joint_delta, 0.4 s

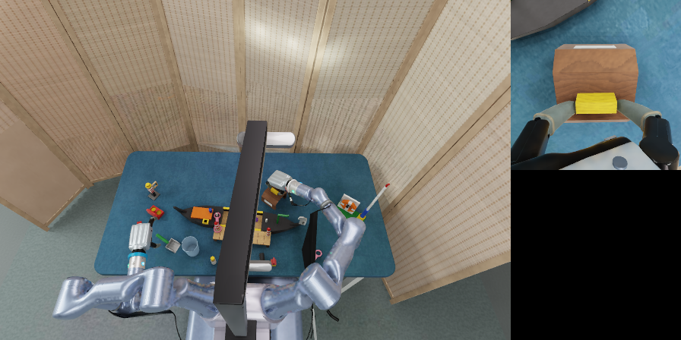R joints 49 -90 56 -53 -35 -22 -86, 528 -138 104, 0 0 -100, 63 78 0, 39, tips 3 69 132, 5 131 140, -7 87 84, -25 86 81, -44 91 80. L joints 5 -67 -2 -112 87 91 23, 274 377 172, 46 -27 -85, 89 20 42, 98, tips -2 38 136, -2 153 144, 11 83 87, 29 83 82, 48 89 80. Camera -164 -31 1333, 55 0 -83, 2 -100 2

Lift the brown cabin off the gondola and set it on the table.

R500472517533500486472461t500500500i500501500 L500500500500500500500501t500500500i500500500
